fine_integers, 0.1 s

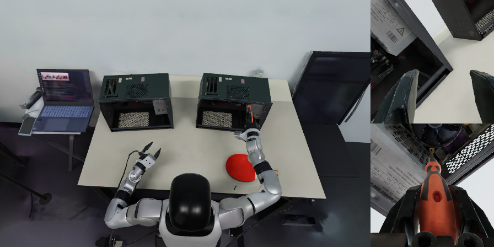R 460 -264 240, 100 -2 -2, 3 72 69, 22. L 327 176 124, 88 -47 0, -39 -73 -57, 45. Camera -165 13 1047, 57 2 -82, 6 -100 1
45950,-26447,24023,6246,15003,5741,2235,32694,17593,12352,-18514,11250,-21567,4464

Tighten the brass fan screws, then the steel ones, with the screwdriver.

45989,-26445,24029,6247,15003,5752,0,32686,17587,12330,-18505,11270,-21585,4538
